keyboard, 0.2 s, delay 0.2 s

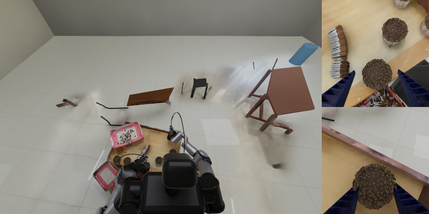R 130 1297 601, -13 86 49, 97 0 26, 61. L -130 1246 295, 43 79 44, 71 0 -70, 88. Camera 1333, 1 79 62, 100 -1 0

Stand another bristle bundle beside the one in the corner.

R> d5 r32 s8 q1 L> x1
